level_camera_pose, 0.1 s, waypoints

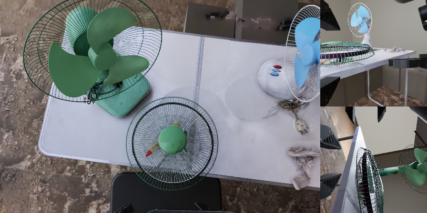R 116 966 -168, -70 2 72, 71 18 68, 50. L -92 904 -142, 82 15 55, -13 99 -8, 89. Camera 993, 0 98 22, 100 0 0
R529741208430502572571518568050 L477726214582515555487599492089

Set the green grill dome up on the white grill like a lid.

done
